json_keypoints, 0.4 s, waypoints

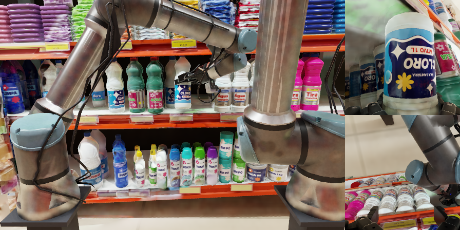R 427 -268 1000, 20 -3 -98, 14 99 0, 88. L 581 -6 730, 58 74 -34, -73 66 18, 72. Camera -562 -4 861, 97 4 -24, 3 -100 -3
{"right": {"points": [402.5, -263.9, 1117.7, 419.6, -321.1, 1000.6, 434.3, -214.5, 1000.1]}, "left": {"points": [511.1, -94.8, 770.4, 547.6, 24.3, 738.2, 614.8, -36.7, 721.2]}}

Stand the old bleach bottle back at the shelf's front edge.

{"right": {"points": [403.5, -264.9, 1117.9, 419.8, -321.3, 1000.2, 435.0, -214.8, 1000.5]}, "left": {"points": [513.4, -59.9, 740.7, 569.9, 47.2, 719.6, 610.2, 12.9, 719.8]}}
